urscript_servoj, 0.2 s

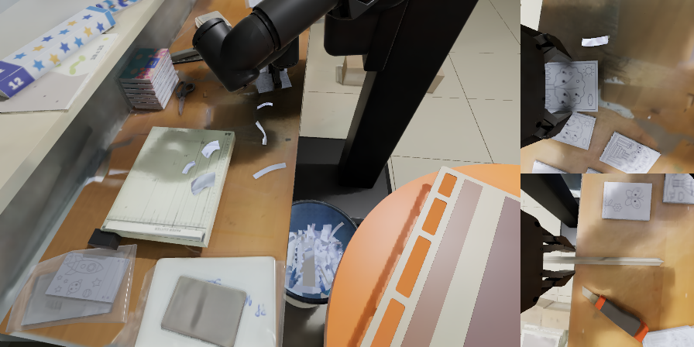R joints 82 -45 -62 -143 -93 72 -24, 83 -419 47, 6 0 -100, 6 -100 0, 39. L joints 106 140 55 -147 140 -47 68, 192 51 25, 6 -15 -99, 36 -92 16, 92. Camera 76 841 620, 14 -54 -83, -99 -15 -7
servoj([1.4293, -0.7862, -1.0857, -2.4890, -1.6269, 1.2616, -0.4251]) # right
rq_move(162) # right
servoj([1.8493, 2.4402, 0.9631, -2.5685, 2.4457, -0.8135, 1.1849]) # left
rq_move(35) # left

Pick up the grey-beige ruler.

servoj([1.4579, -0.7728, -1.0938, -2.5028, -1.6023, 1.2648, -0.4010]) # right
rq_move(161) # right
rq_move(60) # left
